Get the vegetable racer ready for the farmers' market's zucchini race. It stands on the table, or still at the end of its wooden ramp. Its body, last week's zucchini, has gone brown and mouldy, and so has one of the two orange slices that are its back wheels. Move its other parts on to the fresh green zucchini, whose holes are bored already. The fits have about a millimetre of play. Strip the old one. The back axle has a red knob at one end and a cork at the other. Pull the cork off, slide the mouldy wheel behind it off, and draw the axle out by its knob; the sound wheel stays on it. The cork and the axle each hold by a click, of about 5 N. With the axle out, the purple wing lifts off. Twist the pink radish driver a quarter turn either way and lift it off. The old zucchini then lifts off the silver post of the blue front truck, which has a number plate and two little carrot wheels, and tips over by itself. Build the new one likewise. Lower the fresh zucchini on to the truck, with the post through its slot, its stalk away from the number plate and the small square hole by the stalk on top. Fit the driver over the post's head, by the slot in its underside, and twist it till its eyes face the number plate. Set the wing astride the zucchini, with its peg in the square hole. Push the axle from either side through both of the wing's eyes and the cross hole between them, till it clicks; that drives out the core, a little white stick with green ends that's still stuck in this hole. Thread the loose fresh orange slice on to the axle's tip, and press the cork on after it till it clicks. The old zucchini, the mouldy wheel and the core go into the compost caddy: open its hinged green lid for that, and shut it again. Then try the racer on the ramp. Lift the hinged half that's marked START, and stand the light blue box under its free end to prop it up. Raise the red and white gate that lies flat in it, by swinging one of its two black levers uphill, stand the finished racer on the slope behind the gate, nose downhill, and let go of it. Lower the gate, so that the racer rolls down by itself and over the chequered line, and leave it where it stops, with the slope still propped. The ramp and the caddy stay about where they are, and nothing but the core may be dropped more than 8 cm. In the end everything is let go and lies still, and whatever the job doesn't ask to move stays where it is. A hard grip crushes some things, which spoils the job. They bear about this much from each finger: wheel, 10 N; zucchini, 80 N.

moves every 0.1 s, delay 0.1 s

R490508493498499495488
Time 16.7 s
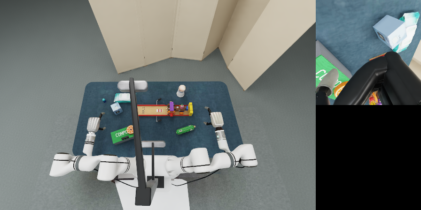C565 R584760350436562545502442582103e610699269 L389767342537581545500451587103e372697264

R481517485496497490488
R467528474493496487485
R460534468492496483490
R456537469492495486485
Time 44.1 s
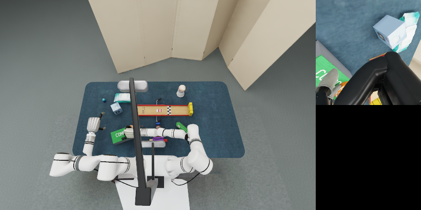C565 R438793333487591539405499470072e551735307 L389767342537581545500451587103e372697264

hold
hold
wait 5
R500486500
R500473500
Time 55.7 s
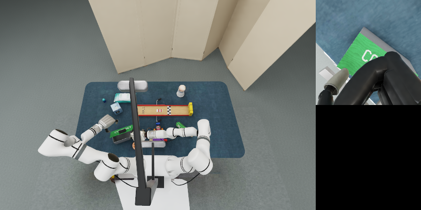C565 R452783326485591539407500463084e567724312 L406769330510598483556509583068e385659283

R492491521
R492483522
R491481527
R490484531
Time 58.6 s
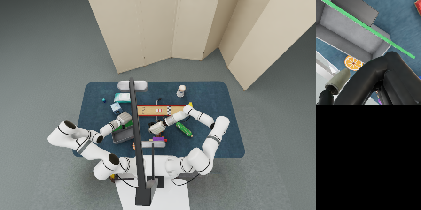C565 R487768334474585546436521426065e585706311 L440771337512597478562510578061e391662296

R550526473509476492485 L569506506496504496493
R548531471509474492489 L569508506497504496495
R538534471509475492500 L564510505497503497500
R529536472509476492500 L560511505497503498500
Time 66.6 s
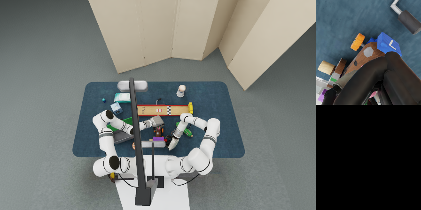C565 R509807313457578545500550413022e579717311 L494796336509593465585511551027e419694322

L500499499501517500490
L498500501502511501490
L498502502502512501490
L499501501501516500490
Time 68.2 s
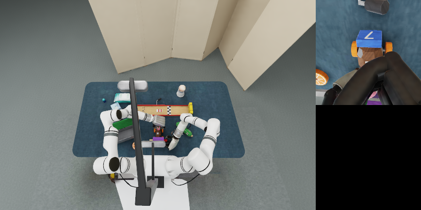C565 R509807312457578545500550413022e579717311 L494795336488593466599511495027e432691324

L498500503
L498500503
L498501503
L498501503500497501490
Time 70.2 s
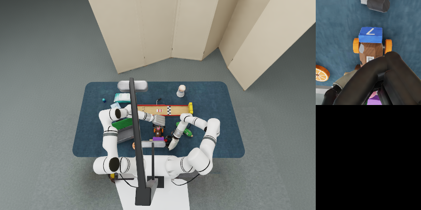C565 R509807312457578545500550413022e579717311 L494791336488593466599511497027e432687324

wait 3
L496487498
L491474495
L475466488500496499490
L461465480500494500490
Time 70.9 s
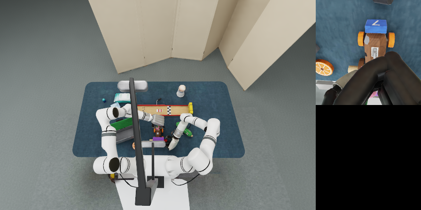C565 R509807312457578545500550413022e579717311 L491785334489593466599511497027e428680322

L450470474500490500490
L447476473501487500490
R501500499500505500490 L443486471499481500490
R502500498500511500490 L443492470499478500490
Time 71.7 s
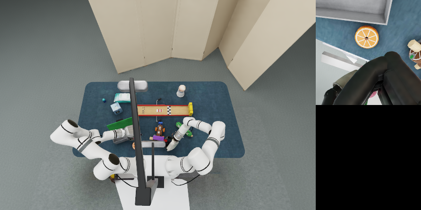C565 R509807312467578552483550415022e586717305 L448776310506594467588511547027e387667294

R503500495500512500490 L462531474497459498490
R504501494500512500490 L468534478498460498490
R504500494500512500490 L476537482499461498490
R503500494500512500490 L479539485499463499490
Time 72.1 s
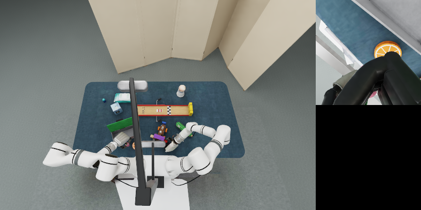C565 R510807311477578558468550420022e592717299 L432789300523594475550510586027e374686272

R503501495500510500490 L486536489499466498490
R502501495499508500490 L488533492500470499490
R502500496499504499490 L493529495500477499490
R502500497 L495526497500483499490
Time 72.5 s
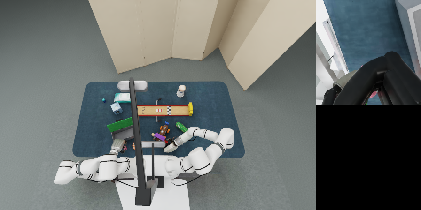C565 R510807310485578560457550425022e595716295 L426803296533594487508510599027e375709254

R502501498 L498521499500491499490
R501501497 L499517499
R501500497 L500509500
R501500497 L501503500
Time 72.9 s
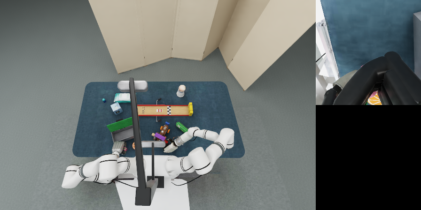C565 R510807310486578560457550425022e595716294 L425811296535593491497510599027e379717250

R501501498 L500500501500500500524
L500500501500500500524
L500500500500500500513
L500500500500500501505
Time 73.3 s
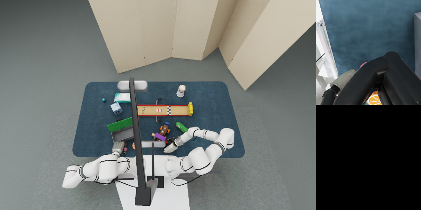C565 R510807309486578560457550425022e595716294 L425812296535593491497510599039e379718250

hold
hold
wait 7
L500486500
L500473500
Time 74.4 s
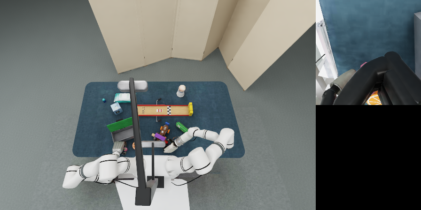C565 R510807309485579560457550425023e595716294 L425811296534594491497511599039e378717250

L507467506501510492500
L517466512501519485500
L528467523501524486500
L539469530501524486500
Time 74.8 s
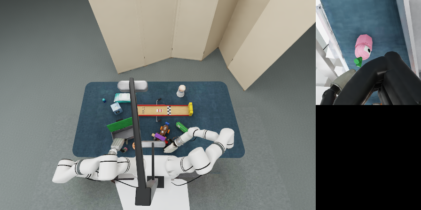C565 R510807309485579560457550425023e595716294 L431797300547587486513509599039e373704259

L545474535502520488500
L546480536502517491500
L550488535500512492500
L551495535501510494500
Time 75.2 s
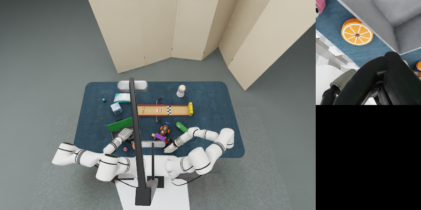C565 R510807309485579560457550425023e595716294 L450787314556578474539503592039e375697278

L549505529500507495500
L546512525500505497500
L539519516499502498500
L532523511
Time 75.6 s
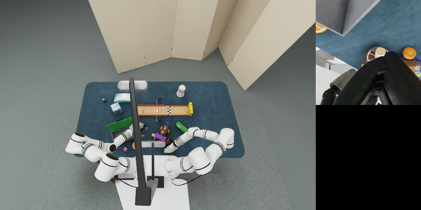C565 R510807309485579560457550425023e595716294 L469790326558575469547500588039e382706292

L522523505
L517519502500501500500
L508510501
L503503500
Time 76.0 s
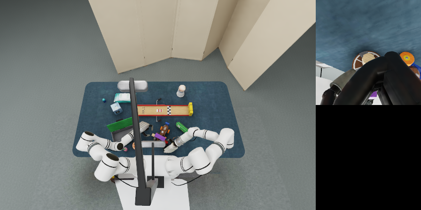C565 R510807309485579560457550425023e595716294 L477798327559575468548500588040e389716296

hold
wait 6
L504506497
L509512494
L512515492
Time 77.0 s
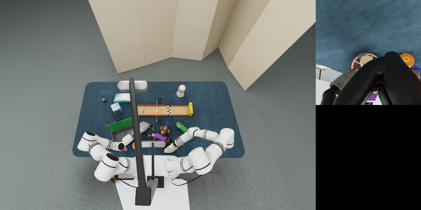C565 R510807309485579560457550425023e595716294 L479800327558575469548500588040e391718296

L511515493
L509512494
L508509495
L504505497501500500465
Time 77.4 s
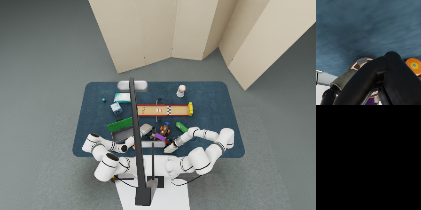C565 R510807309485579560457550425023e595716294 L483806325558575468548500588040e394724295

L501501498500500500465
L499500500500500500488
L499500500500500500490
L499500500500500500490
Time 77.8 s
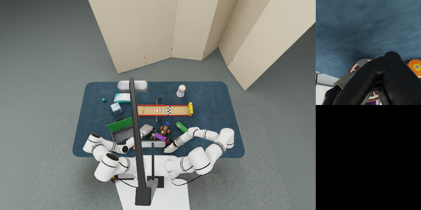C565 R511807309485579560457550425023e595716294 L484807324558575468548500588023e395725295

L499500500500500500490
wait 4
L493500504
L487500508
L482500511
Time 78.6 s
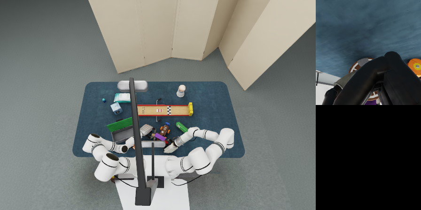C565 R510807309485579560457550424023e595716294 L483806324559574467549500587023e394724295

L479501513
L491500505
L498500501
L492492496500504500490
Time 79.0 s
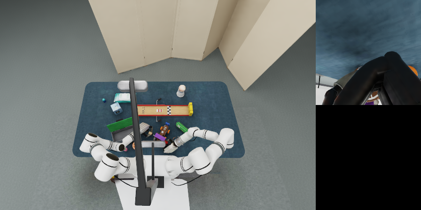C565 R510807309485579560457550424023e595716295 L477807328558575469548500588023e391720295

L482483494500508500490
L481475476501516501490
L487470458501523501490
L494482446500526500490
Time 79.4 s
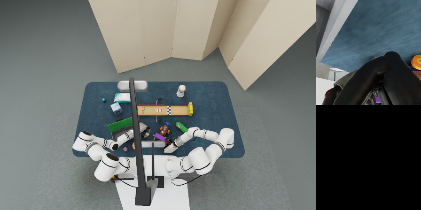C565 R510807309485579560457550424023e595716295 L471798321553574460560500580023e387711296

L498496444501526500490
L500517454501520501490
L501530469500514500490
L502533481499508500490
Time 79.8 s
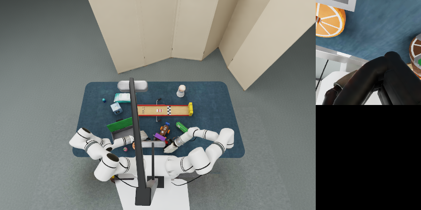C565 R510807309485579560457550424022e595716295 L469802300537574444583501556023e388708299

L503530489500505500490
L503523495
L502517497
L502508498
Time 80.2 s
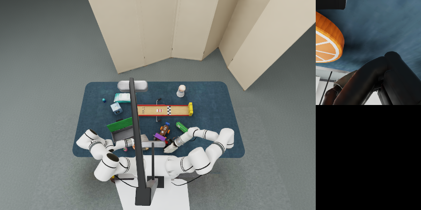C565 R510807309485579560457550424022e595716295 L470811298535574443585501553023e392716299

L502502498
L502500498500500499524
L501500498500500499524
L501500498500501500513
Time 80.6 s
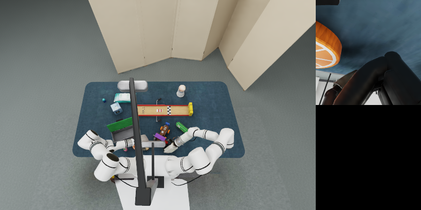C565 R510807309485579560457550424022e595716295 L470813298535574443585500553029e392717299

L501500499500501500505
hold
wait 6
L496491507
L491482514
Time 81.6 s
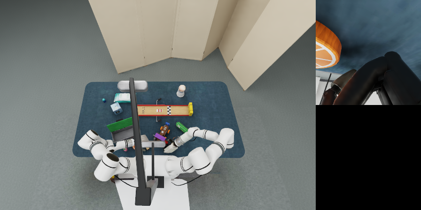C565 R510807309485579560457550424022e595716295 L470812298535574442585500552036e392716299

L491466520499496501507
L494453520497493501507
L502457530492484502524
L507467540487477504523
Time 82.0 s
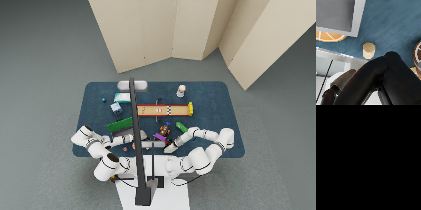C565 R510807309485579560457550425022e595716295 L468798305539572442581503559044e389704302

L515487540486475503531
L520504539487476503524
L523513527487481502516
L525514521490485501508
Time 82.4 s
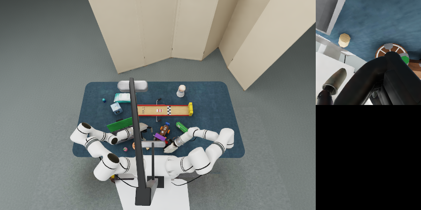C565 R510807309485579560457550425022e595716295 L474794321554564446557519580078e391699305

L520514513494490500505
L517512507496494500500
L509507503498497500500
L503501501
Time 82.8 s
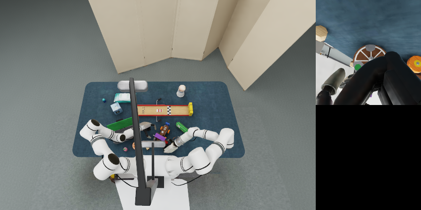C565 R510807309485579560457550425022e595716295 L482799326560560448547526584081e399704311

hold
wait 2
L505505496
L510510492
L512513488
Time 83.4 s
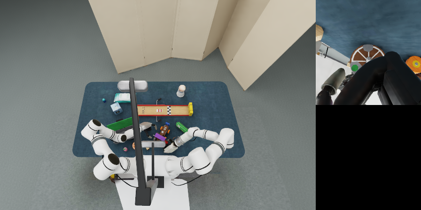C565 R510807309485579560457550425022e595716295 L483801326561560449546526585081e400706311

L512512490
L510510492
L508508493
L504504497500500501467
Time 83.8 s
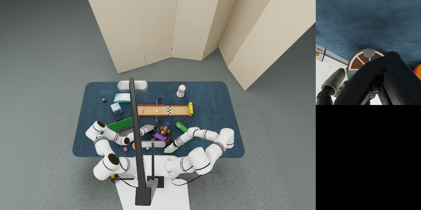C565 R510807309485579560457550425022e595716295 L487805322561560448546526585081e404711311

L501501499500500501467
L500500500500500500485
L500500500500500500485
L500500499500500500485
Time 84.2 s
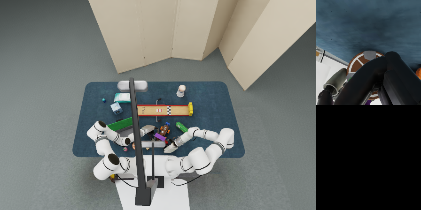C565 R511807309486579560457550425022e595716295 L488806321561561449546527585072e405712312

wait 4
L494500503
L488499506
L483500510
L483500511
L483500511
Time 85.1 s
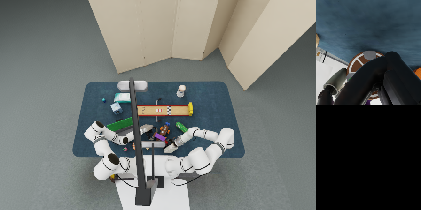C565 R511807309485579560457550424022e595716295 L484806323561560448546527585072e401711310

L483500510
L489500506
L496500503
L494487503501502501490
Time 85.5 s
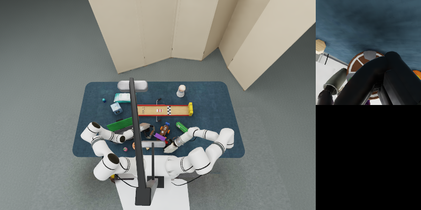C565 R511807309485579560457550424022e595716295 L479806326561560448546527585072e398708309

L488475505503502502490
L479459508508505506490
L472449506511507509490
L462450507517510514490
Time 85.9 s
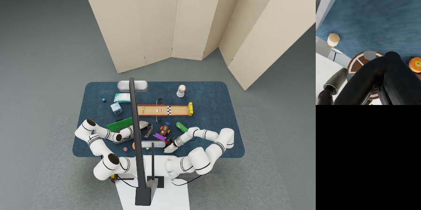C565 R511807309485579560457550424022e595716295 L473793327554567449550523584072e395695308

L454455505521513517490
L451470503522515519490
L450483502524516520490
R500500502500495500490 L451499498524516520490
